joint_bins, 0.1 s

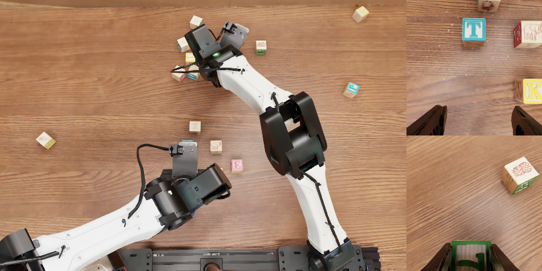R joints 29 141 114 -37 36 52, 547 -54 61, 63 -32 -71, -48 -88 -3, 29. L joints -58 75 41 -38 -26 -56, 198 63 94, 52 -3 -86, 0 -100 4, 48. Camera 16 33 895, 33 -1 -94, -1 -100 1

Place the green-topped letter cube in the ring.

127 115 107 145 119 111 49 137 134 134 133 131 137 134
